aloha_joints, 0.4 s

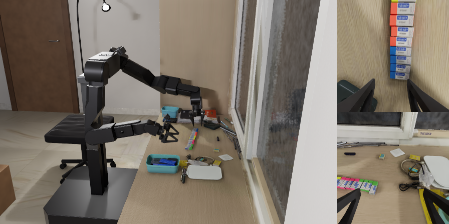R joints 4 6 -1 -106 -4 0 32, 446 -236 105, 94 -1 -34, 0 -100 3, 99. L joints 58 -11 -47 39 1 -74 -38, 565 106 42, 9 -18 -98, -99 12 -11, 50. Camera 545 -1772 813, -9 94 -34, 100 9 0
[1.016, -0.187, -0.814, 0.682, 0.016, -1.294, -0.657, 0.50, 0.062, 0.101, -0.015, -1.848, -0.075, 0.006, 0.557, 0.99]

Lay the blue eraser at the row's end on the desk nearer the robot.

[1.016, -0.182, -0.818, 0.672, 0.016, -1.294, -0.653, 0.50, 0.062, 0.105, -0.018, -1.844, -0.079, 0.008, 0.553, 0.99]
